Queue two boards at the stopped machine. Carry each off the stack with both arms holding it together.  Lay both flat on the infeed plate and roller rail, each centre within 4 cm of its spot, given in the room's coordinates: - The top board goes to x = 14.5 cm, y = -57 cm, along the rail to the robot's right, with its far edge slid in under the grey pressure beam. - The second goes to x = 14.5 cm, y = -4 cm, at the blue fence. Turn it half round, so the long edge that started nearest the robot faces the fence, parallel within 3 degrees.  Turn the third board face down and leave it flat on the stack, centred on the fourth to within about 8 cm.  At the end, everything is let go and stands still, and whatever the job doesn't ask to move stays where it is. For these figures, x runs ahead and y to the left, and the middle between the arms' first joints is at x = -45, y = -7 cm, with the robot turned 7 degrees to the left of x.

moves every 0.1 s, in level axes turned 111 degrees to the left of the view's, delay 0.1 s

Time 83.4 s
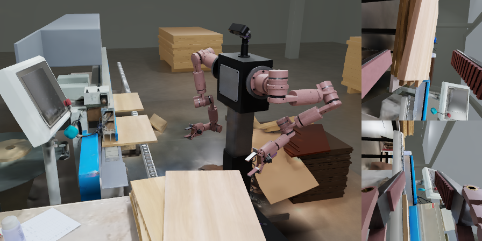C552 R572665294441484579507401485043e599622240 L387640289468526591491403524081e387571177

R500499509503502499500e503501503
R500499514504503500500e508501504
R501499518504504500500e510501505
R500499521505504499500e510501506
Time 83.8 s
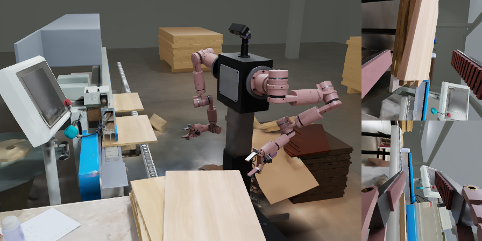C552 R572665298444481580506402481043e601622242 L387640289468526591491403524081e387571177

R499498524505505499500e512501507
R499497526505505499500e512500508
R496497526504505499500e515500510
R495497526503505500500e516500511
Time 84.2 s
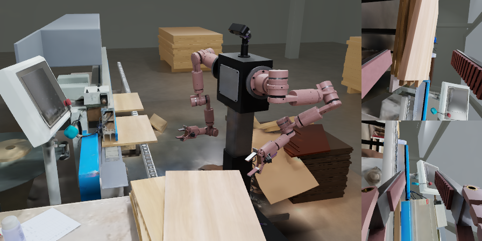C552 R572664309450476583502404473043e605622245 L387640289468526591491403524081e387571177

R490497525502504500500e522499511
R489497524500504500500e532498510
R486497522498503500500e544497511
R483499519497502498500e577496511
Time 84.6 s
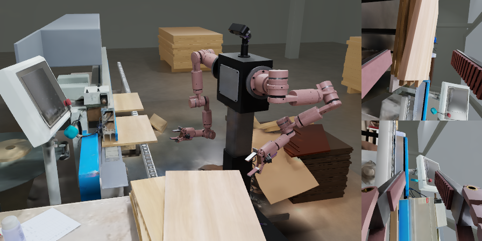C552 R568663319455475586500404472043e597622251 L387640289468526591491403524081e387571177

R482499517496502499500e606497510
R481499514495501499500e630497504
R477498511493500499500e648496494
R473496504492498499500e668498482
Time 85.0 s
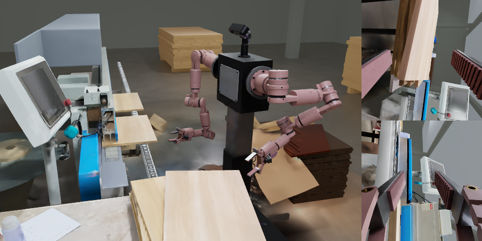C552 R559663325454481587498402478043e583619264 L387640289468526591491403524081e387571177

R471495497492495498500e689502474
R471494492492494498500e710506469
R471492488493493499500e730510467
R472491484493492499500e748514466
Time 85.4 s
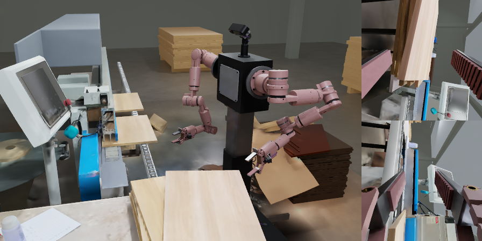C552 R547661323448493585497401490043e570611272 L387640289468526591491403524081e387571177

R474490482493492498500e765519467
R475488480494491499500e779522468
R478488480495491499500e794527470
R482489480495492499500e807531473
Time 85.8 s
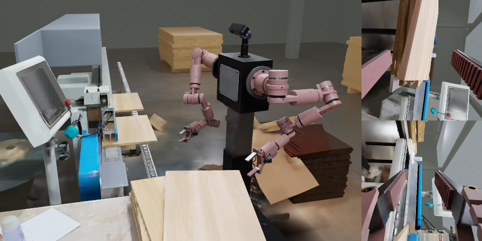C552 R537656315438502578495400499043e560605273 L387640289468526591491403524081e387571177

R485489482496494500500e818535475
R488490485497495499500e826538478
R492493489498496499500e833541481
R496496494e838545482
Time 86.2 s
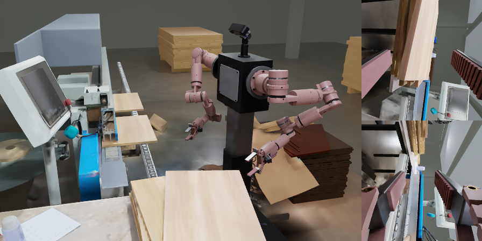C552 R531652307431507572494400504043e555600272 L387640289468526591491403524081e387571177

R499499498e841548483
Re842548484
Re842548484
Re842548484
Re842548484
R496504502500499501500
R493509503501499502500
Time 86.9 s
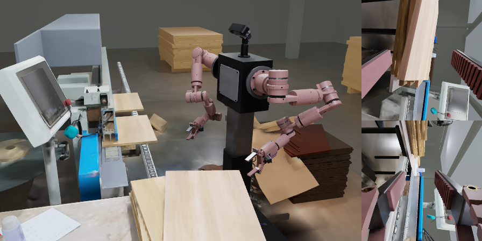C552 R530652306430507571494400504043e554600272 L387640289468526591491403524081e387571177

R492510504502500502500
R492510504502500502500e501506485
R492510503503500503500e502506482
R491508501503500503500
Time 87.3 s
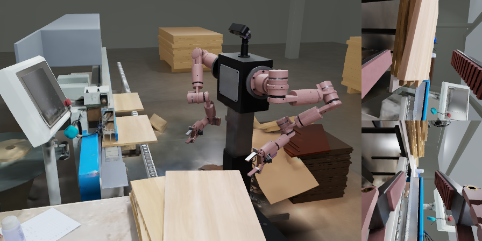C552 R527656308430503571497400501043e555602268 L387640289468526591491403524081e387571177

R493509503502500502500
R492510504502500502500
R492510503502500502500e507508485
R493511503502500502500e508508482
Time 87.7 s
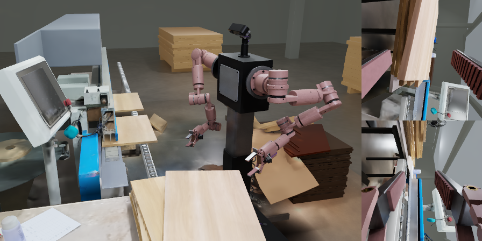C552 R523660310430498571501400498043e558605265 L387640289468526591491403524081e387571177

R492509503502500503500
R491508503502500503500
R494509503502500502500
R495508502
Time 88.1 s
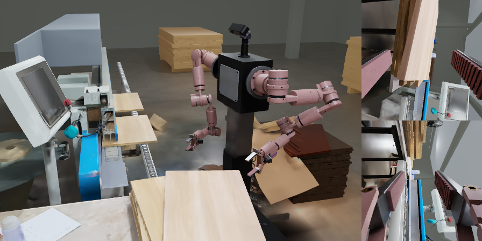C552 R519664311430493571505400495043e563609260 L387640289468526591491403524081e387571177

R496507502502500501500e512508488
R495506503e513509487
R494505500501500502500
R496504501
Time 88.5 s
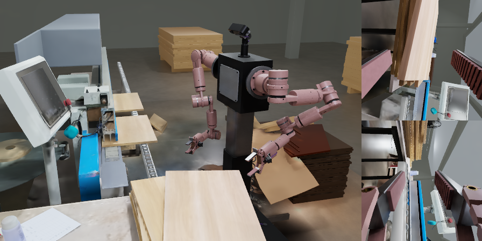C552 R517667312430490571506400493043e568612256 L387640289468526591491403524081e387571177

R498505501501500501500
R497505502
R498504501501500501500
R498503501
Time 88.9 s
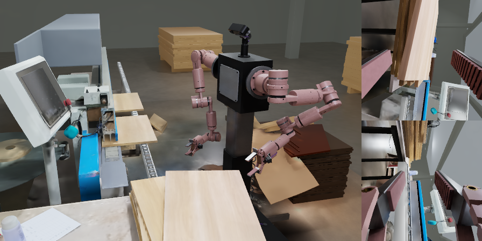C552 R516669313430488571508401492043e574616255 L387640289468526591491403524081e387571177

R499504501
R499503501501500501500
R499502501e526509493
R500503500
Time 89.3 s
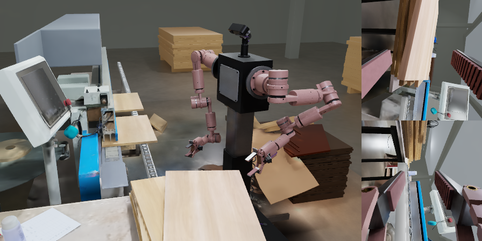C552 R515670314430487571509401490043e581619253 L387640289468526591491403524081e387571177

R497502498
R500502500
R500502500
R500502500
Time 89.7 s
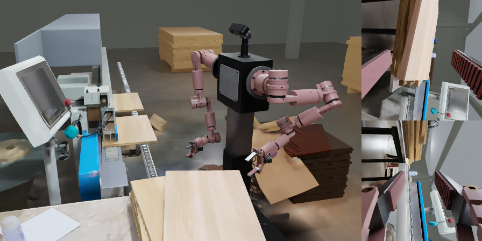C552 R514671314430487570509401491043e587620252 L387640289468526591491403524081e387571177

R499503500
R499503500
R499503500
R500501500500500500500
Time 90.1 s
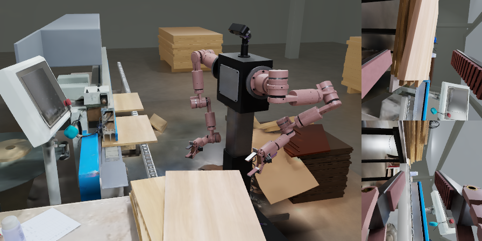C552 R514672313430488570508401491043e587620251 L387640289468526591491403524081e387571177

hold
hold
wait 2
L499505503503500501491
R500499500 L498509507505500502491
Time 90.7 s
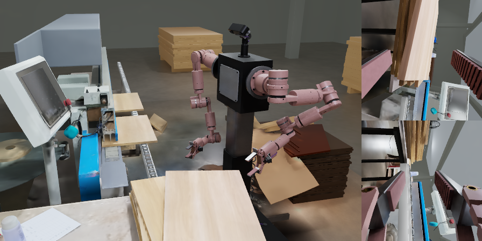C552 R514672313430488570508401491043e587620251 L387641289468525591491403524080e387573177

L498510510506500502493
R500499500 L498510509506500502500
R500498500 L498509510506500502489
R500498500 L497509510506500502489
